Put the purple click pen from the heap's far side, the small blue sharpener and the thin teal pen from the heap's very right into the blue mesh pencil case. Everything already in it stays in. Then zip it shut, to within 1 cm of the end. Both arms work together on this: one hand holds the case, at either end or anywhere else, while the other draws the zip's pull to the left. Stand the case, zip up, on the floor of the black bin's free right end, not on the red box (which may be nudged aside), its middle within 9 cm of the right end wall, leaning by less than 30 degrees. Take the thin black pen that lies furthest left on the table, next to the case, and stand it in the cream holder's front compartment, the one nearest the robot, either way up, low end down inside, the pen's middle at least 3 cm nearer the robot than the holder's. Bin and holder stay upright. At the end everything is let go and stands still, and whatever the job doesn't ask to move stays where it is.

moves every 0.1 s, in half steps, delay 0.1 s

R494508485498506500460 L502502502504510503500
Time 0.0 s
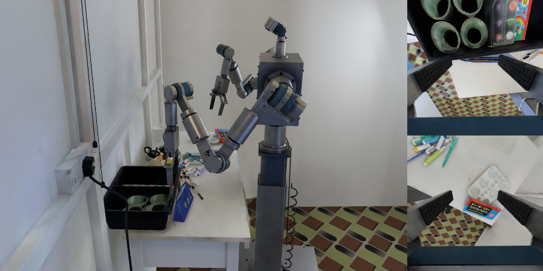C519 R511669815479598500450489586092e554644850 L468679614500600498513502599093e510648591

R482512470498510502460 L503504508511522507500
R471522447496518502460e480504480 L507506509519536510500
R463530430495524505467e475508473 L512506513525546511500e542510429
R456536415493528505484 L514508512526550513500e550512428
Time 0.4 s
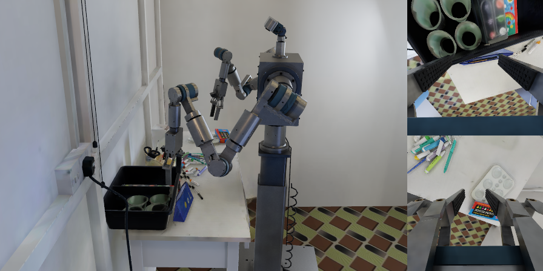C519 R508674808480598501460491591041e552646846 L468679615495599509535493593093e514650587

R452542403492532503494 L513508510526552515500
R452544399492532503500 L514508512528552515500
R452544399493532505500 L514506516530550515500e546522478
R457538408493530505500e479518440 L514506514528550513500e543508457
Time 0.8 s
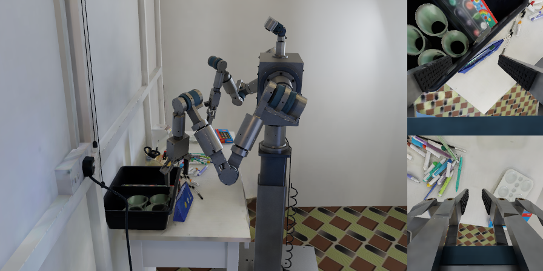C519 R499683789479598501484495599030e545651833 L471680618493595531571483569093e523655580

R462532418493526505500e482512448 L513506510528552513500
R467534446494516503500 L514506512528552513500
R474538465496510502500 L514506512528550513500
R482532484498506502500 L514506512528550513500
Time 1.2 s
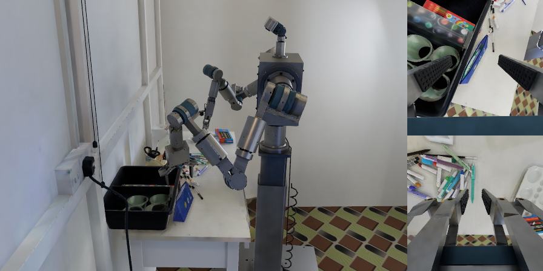C519 R493692775478598501500499600030e543655823 L474681620500586550594482530093e529655573

R485522492 L514504512528550513500
R490510497 L509504509521540510500
R492498497 L507504507517532508500
R494494497 L505502507513522507500
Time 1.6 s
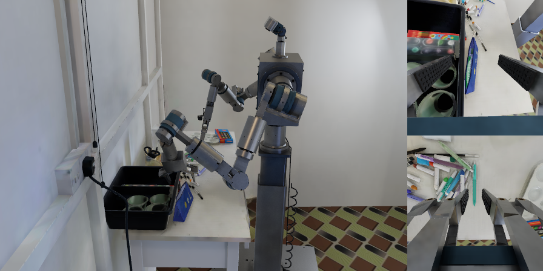C519 R492697774478598500502500600030e545657823 L477682622513577562599489494093e530654571

R492494497 L503500506508512503500
R492494497 L500500504504506500500
R492494497
R496496498
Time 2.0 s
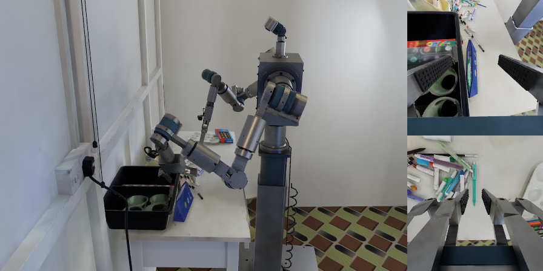C519 R492697774478598500502500600030e545657823 L478682623517574564598491484093e529653570

hold
hold
L499514512502498500500
L500530520502496502500
L500530520
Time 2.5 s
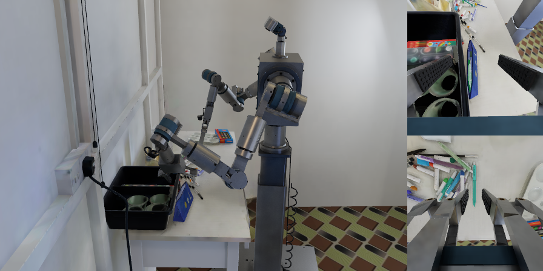C519 R492697774478598500502500600030e545657823 L478684624516574565599492485093e529654571

L500524516
L501512508
hold
hold
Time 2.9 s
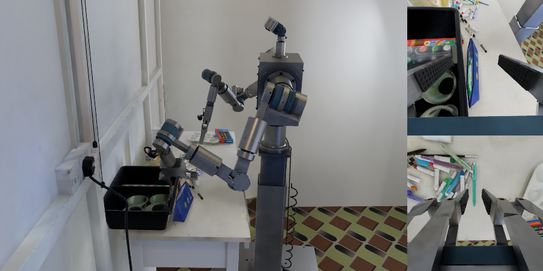C519 R492697774478598500502500600030e545657823 L478687626516574565599492486093e531656572

hold
L497490492
L496482484500498498500
L498482484
L498486486
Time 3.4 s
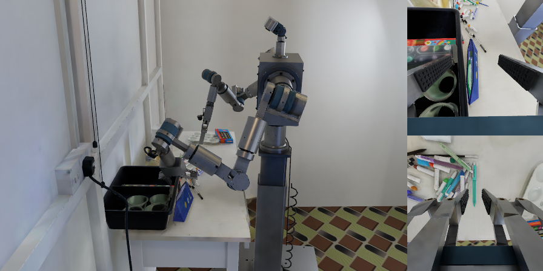C519 R492697774478598500502500600030e545657823 L478686625516574566599491486093e531655572

L499492492
hold
hold
hold
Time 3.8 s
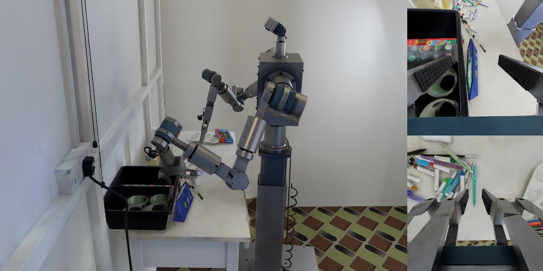C519 R491697774478598500502500600030e545657823 L477684623516574566599491486093e530654571

L499508508498500502500
L500516514
L501512510
L500504502
hold
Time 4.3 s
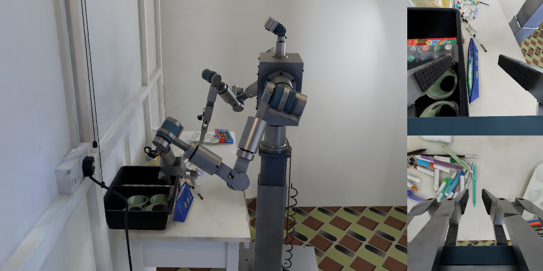C519 R491697774478598500502500600030e545657823 L477686625515575565599492487093e531655572

hold
L502504502500502500460
L502508502500502500460
L502508502500500500460
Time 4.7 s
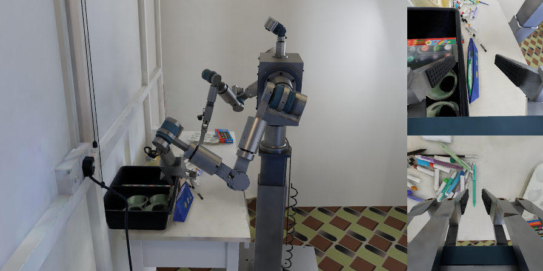C519 R491697774478598500502500600030e545657823 L477686625515575565599492486082e531655572

L502508500500500498460
L502508500500500498472
L500510502500500500486
L500510502
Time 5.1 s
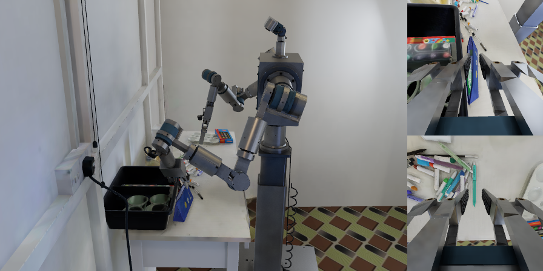C519 R491697774478598500502500600030e545657823 L478688625516575565599491486018e531656572

L502508500
L502508500
L502510502
L502506502
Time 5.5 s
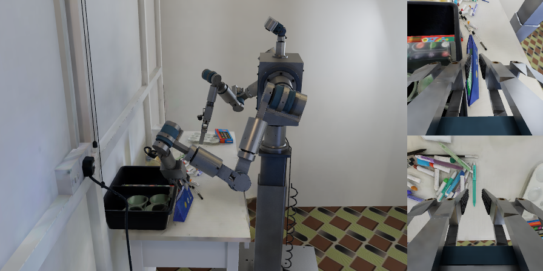C519 R491697774478598500502500600030e545657823 L478690625516575565599492486018e532656572

hold
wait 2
R494522499500500500495 L500504504
R486544498500500502495 L501508508500502500500
R483556496 L503512508
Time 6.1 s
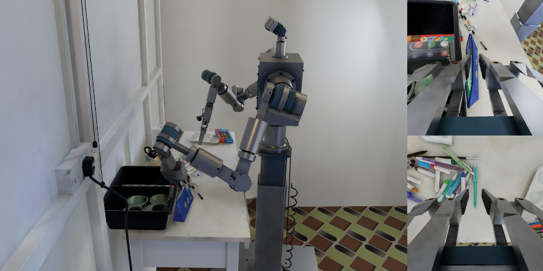C519 R490699773477597500502500600027e546657823 L478691626516575565599492486018e533657572

R484562498 L503512506
R488552497 L503518506
R492540501 L503524510
R494528501 L511522507500500500482
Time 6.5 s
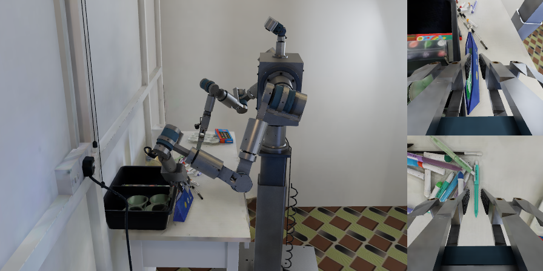C519 R487710772476597500502500600026e551660824 L479694627516575565599492485018e534658573

R496522500 L519514504500500500482
R498512500502500500475 L520506500500500500492
R500504500502500500475 L522504497
R500502504502502500486 L522502495
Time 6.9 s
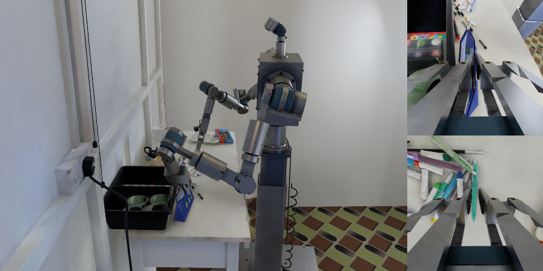C519 R486713772476597500501501600011e552661824 L481696628515574565599493485003e538660574

R500496502500502500494 L522502495
R500496504500502500494 L512502499
R502496502500500500494 L504502500
hold
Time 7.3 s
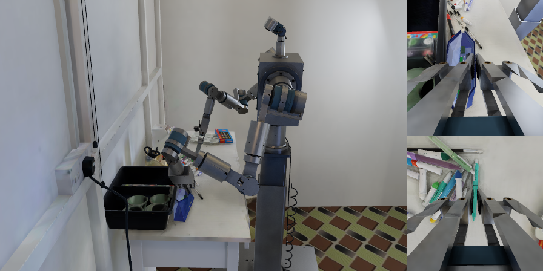C519 R486713772476597500502500600007e552661824 L485696628516574565599492485003e540661573

hold
hold
R500500500500500500514
R500500500500500500510
R500500500500500500508
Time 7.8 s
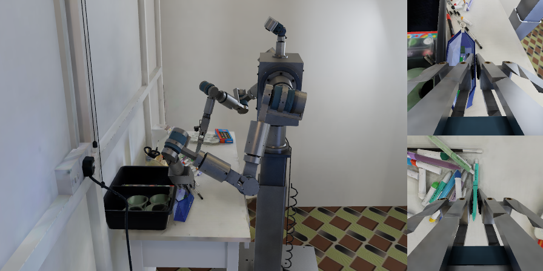C519 R486713773476597501502500600012e552661824 L485696628516574565599492485003e540661573

hold
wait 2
R500504500
R500508500
R500506500500500500485
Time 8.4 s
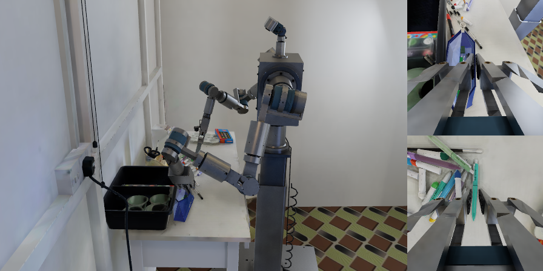C519 R486713773476597501502500600016e552661824 L485696628516574565599492485003e540661573

R500504500500500500485
R500500500500500500492
R500500500500500500492
R500500500500500500492
R500500498
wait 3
L507500489500510500497
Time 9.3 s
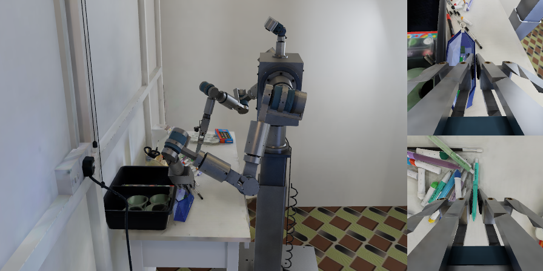C519 R486713773476597501502500600009e552661824 L485696628516574565599492485003e540661573

L515500476500518500497
R507494511 L522500465500528500497
R515486522 L527498458500534498497
R514462518 L534498464500534498497
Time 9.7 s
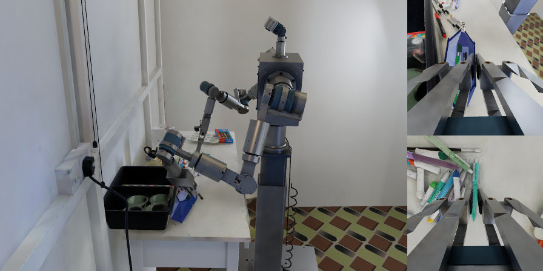C519 R487713774476597501502500600009e552660825 L489697622527574562595492469003e537658570

R509440511 L539498471500534500497
R510430481498492502492 L545498493500528500497
R515432456497486506492 L550498510500522500497
R522442419493476511492 L546500531500512500497
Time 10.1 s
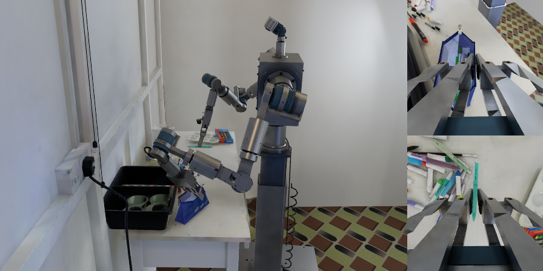C519 R490701774475597500499500600009e549658825 L498697618539575554586492449003e534655568

R527452392492468515492 L541502543
R530454382490464515492 L536500552502498500497
R530454382490464515492 L533500554502494500497
R530456382490466515492 L529500555500492500497
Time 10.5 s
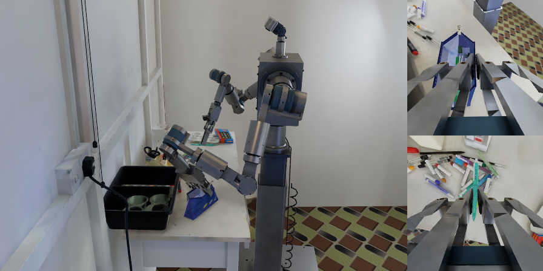C519 R496691752467594487476505597009e544658817 L506697627541574553585491447003e539660572

R530458380490466515492 L527500555500490500497
R530462378490464515492 L519502542500492500497
R529468376490464515492 L514502529500494500497
R529474376492468515492 L508500515500498500517
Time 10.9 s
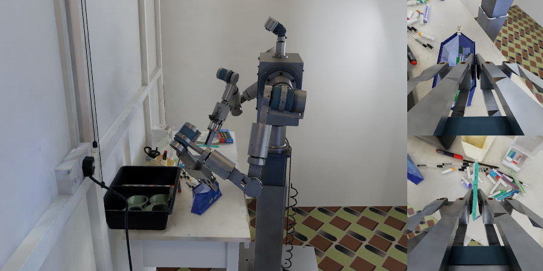C519 R502683727463588471451508587009e541658806 L511697637537574556588491453003e544664576

R527478376492468515492 L503500506502500500517
R527482372492468515492 L500500500500500500515
R527486372492470513492e503504445
R527488372492470513492e506502447 L493480493
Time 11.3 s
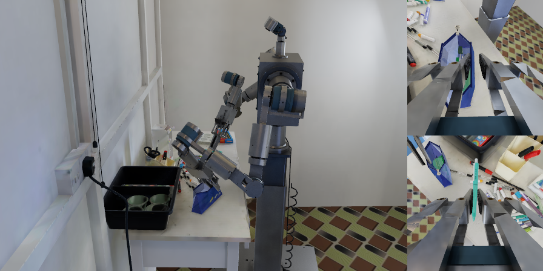C519 R507679704462582458434507574009e539658797 L511697638537574556588492453019e545665577

R527488372490470513492 L486460486
R523490376492468515492 L470444471502500502500
R520490379492470513492 L459438459
R505496389493478509492 L442444434506500501500
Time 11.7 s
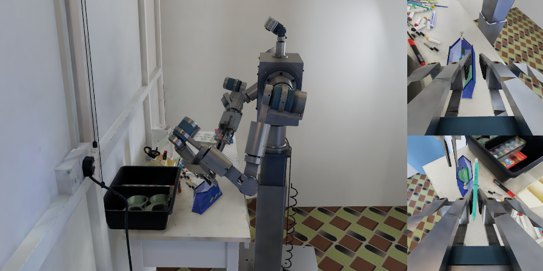C519 R512677674466575443416503555009e539657786 L508688634537574557588492453019e539661575

R490504398497486506492 L429454416510500503500
R474512404498494504492e510492436 L427460414508498503500
R463516410e516492432 L430462420508498503500
R464518422 L442468432508498503500e468438451
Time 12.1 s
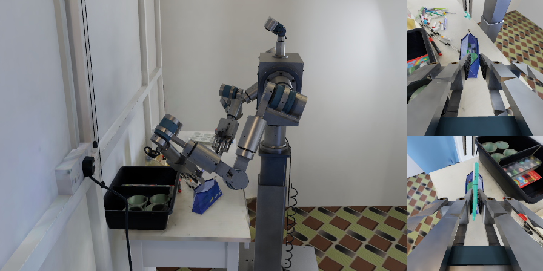C519 R508679653467572439412500547009e539655775 L494679618536570561588496453019e529651567

R470514431 L453474445506498501500e476444454
R478510452 L469482461
R486506467 L479488474
R492502485e512500482 L488494487
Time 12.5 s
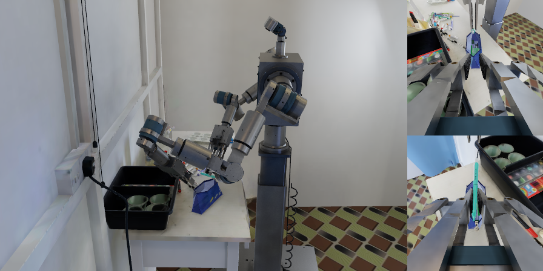C519 R503682641468572439412501547009e540652766 L485674608535568564588499453019e524641560

R499498494e511504491 L496498497
hold
hold
hold
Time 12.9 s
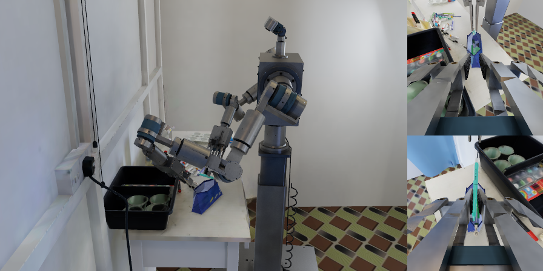C519 R502682639467572438412500547009e541652764 L484674607535568565588499453019e523640559

hold
R498520496
R495542493
R497552494
R500554498498498498492
R502550504
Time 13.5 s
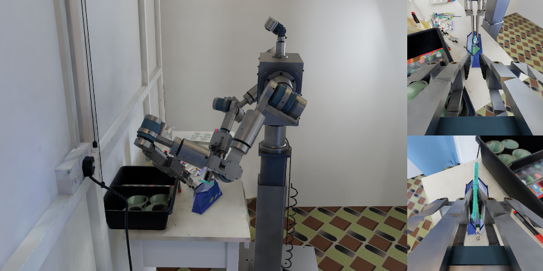C519 R502690638468571438411500546008e544655765 L484674607535568565588499453019e523640559

R505546509e537530508
R507538509e541528503
R507532507
R503516506500500500514
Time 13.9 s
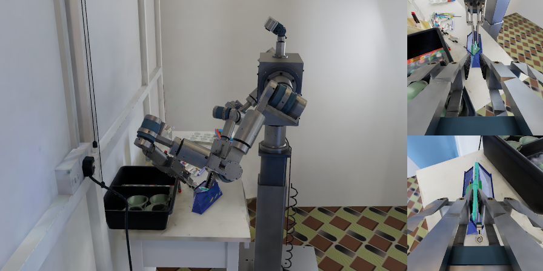C519 R503698639469571437411501546008e549660767 L484674607535568565588499453019e523640559

R500504502502500500511
R500500500500500500509
hold
hold
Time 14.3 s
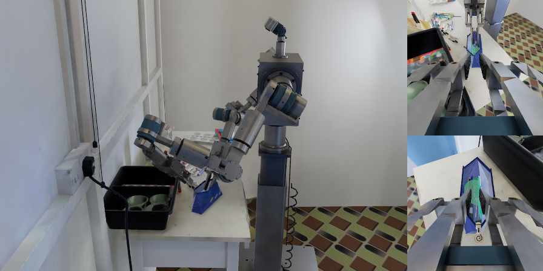C519 R503700640469571437411501546017e550660768 L484674607535568565588499453019e523640559

hold
hold
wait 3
R503478506
R506458513
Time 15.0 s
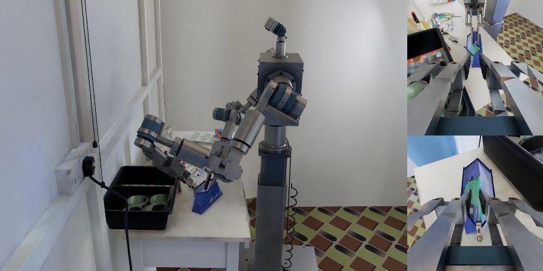C519 R503700640469571437411501546017e550660768 L484674607535568565588499453019e523640559

R511436523
R516424532
R529432559e494504521
R542444584
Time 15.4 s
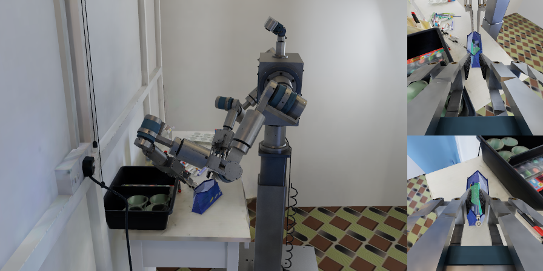C519 R506687644469571437411502546017e548659769 L484674607535568565588499453019e523640559

R533460605504500500507
R522470616506498499507
R488490622513496494505
R462506621519494492500
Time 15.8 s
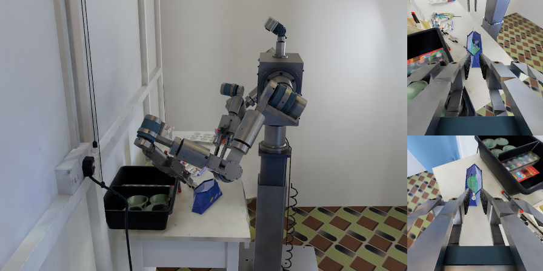C519 R512677668470573439410501544022e546661781 L484674607535568565588499453019e523640559

R448510619521494493500e448468567
R444514618521492493500e451466564
R439512616519492494500
R441512616519494492500
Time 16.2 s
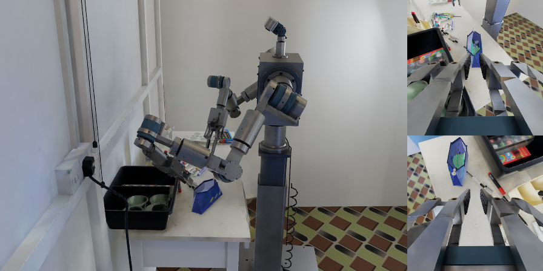C519 R502680692478583449408499539022e537656794 L484674607535568565588499453019e523640559

R444514618521494491500
R443512616521492491500
R443512616521492491500e481476530
R441512616519494494500e485478524
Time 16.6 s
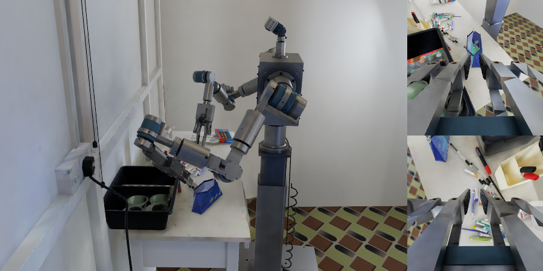C519 R490683717486591462405499532022e530649805 L484674607535568565588499453019e523640559

R443514616519494492500
R444512618521494491500
R442516606517496494500
R441524594514496496500e493486511
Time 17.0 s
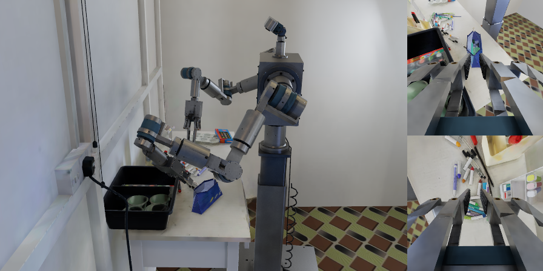C519 R478686741493596475404500527022e526643811 L484674607535568565588499453019e523640559

R453538560508498497500e505508495
R463550531
R483544506
R496534497
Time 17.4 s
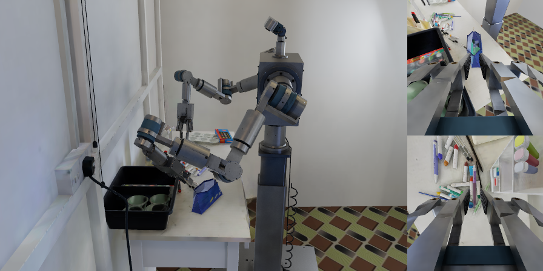C519 R469693752495598479403501525022e526642812 L484674607535568565588499453019e523640559

R500518496e510516487
R500504498e507512487
hold
hold
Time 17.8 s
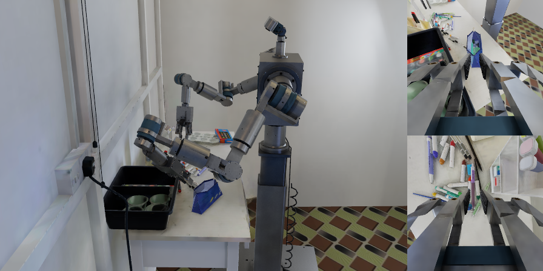C519 R468697752495598479403500526022e528645811 L484674607535568565588499453019e523640559

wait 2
R503520496
R505538493
R507546491
R507548489498498500500
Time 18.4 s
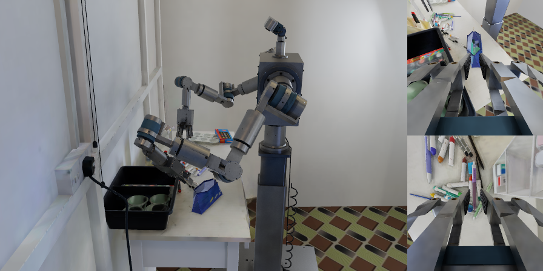C519 R469702751495598479403501526022e530647810 L484674607535568565588499453019e523640559

R503542490e522526485
R501534494e518522482
R501524494
R500518496
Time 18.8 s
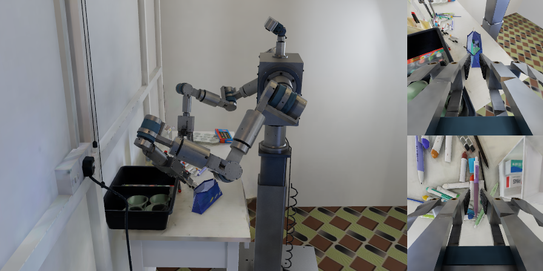C519 R470710749495598479403501525022e533651808 L484674607535568565588499453019e523640559

R500508496500500500478
R500502498500500500478
R500500500500502500488
R500500500500502500492
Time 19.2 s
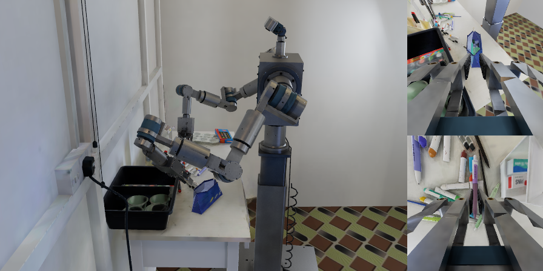C519 R470711749495598478403501525009e534652808 L484674607535568565588499453019e523640559

R500500500500500500492
R500500500500500500492
hold
hold
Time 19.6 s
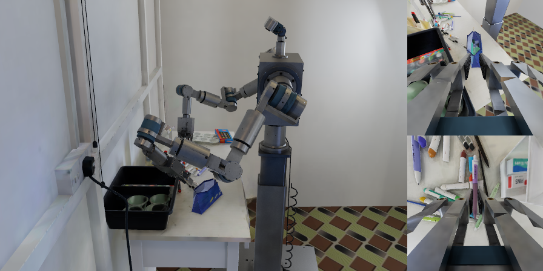C519 R470711749495598478403501526009e534652808 L484674607535568565588499453019e523640559

hold
hold
hold
hold
